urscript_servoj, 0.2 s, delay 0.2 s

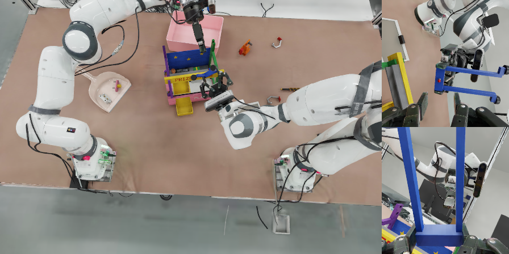R joints 45 -1 34 -152 -126 97 131, 308 -50 334, 90 41 14, 31 -83 46, 61. L joints -7 62 -69 -53 -3 76 24, 379 -12 388, -81 -31 -49, -54 11 83, 38. Camera -207 10 1090, 32 1 -95, 5 -100 1
servoj([0.7815, -0.0171, 0.5926, -2.6583, -2.1956, 1.6982, 2.2849]) # right
rq_move(71) # right
servoj([-0.1187, 1.0871, -1.2114, -0.9163, -0.0599, 1.3342, 0.4259]) # left
rq_move(139) # left

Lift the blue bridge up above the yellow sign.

servoj([0.7989, 0.1238, 0.6011, -2.5570, -2.1697, 1.5399, 2.3855]) # right
rq_move(195) # right
servoj([-0.0842, 1.0801, -1.2115, -0.9917, -0.0668, 1.3669, 0.4316]) # left
rq_move(137) # left
